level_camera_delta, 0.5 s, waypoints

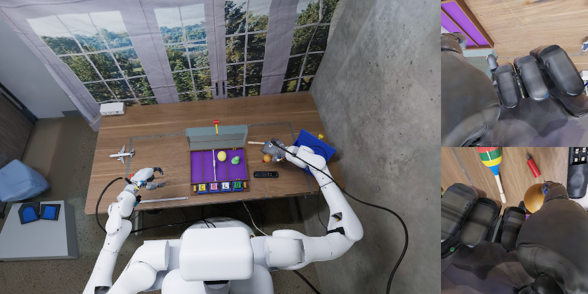R 272 1209 647, 23 96 17, 55 2 -84, 33, tips -45 -147 241, -44 -190 242, -15 -141 140, 8 -146 132, 23 -149 128. L -291 1163 496, 40 90 15, -35 0 94, 40, tips -65 136 233, -64 184 233, -27 144 136, -6 144 133, 13 147 129. Camera 1353, 0 86 51, 100 0 0

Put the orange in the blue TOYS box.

R682512524509492483467i500501500 L500500500500500500502t500501500i500500500
